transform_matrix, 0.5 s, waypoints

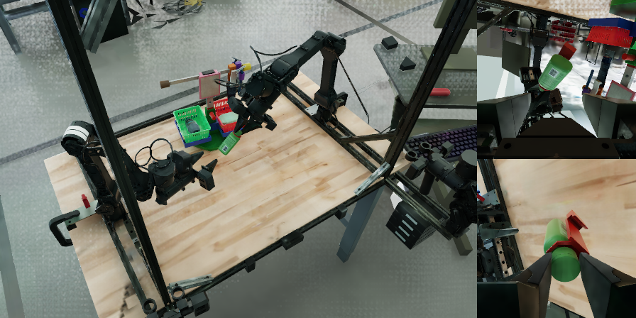R -50 -4 209, 10 65 -76, -20 -73 -65, 22. L -67 128 167, 27 -96 -1, 95 27 -16, 62. Camera -791 462 1036, 57 -36 -74, -53 -85 0
right matrix: 0.976 -0.198 0.096 -0.050 -0.212 -0.732 0.647 -0.004 -0.058 -0.652 -0.756 0.209; gripper: 0.022
left matrix: -0.159 0.950 0.268 -0.067 -0.038 0.266 -0.963 0.128 -0.987 -0.163 -0.006 0.167; gripper: 0.062

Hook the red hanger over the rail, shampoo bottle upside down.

right matrix: 0.960 0.022 0.279 -0.048 -0.261 -0.293 0.920 -0.017 0.102 -0.956 -0.275 0.271; gripper: 0.000
left matrix: -0.453 0.880 0.139 -0.030 -0.215 0.043 -0.976 0.147 -0.865 -0.472 0.170 0.250; gripper: 0.068
